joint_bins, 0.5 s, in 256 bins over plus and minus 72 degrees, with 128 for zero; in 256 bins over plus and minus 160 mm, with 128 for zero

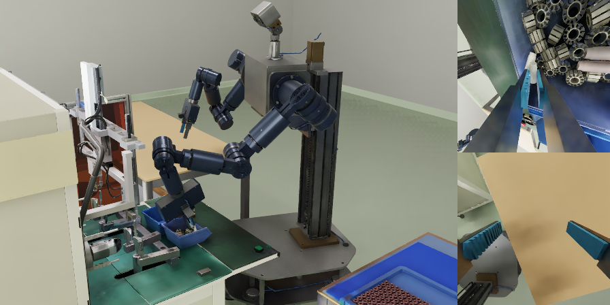R joints 120 -68 60 134 34 -128 -129, 379 -423 120, 30 2 -95, 0 -100 -2, 92. L joints -133 -98 86 -63 -11 123 -116, 500 361 38, -31 -28 -91, 89 24 -38, 9. Torso joints 491. Base. Camera 794 2011 917, -24 -91 -34, -97 26 0

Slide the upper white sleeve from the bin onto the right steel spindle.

128 128 128 128 128 128 128 254 129 126 130 115 128 138 133 13 128 128 128 128
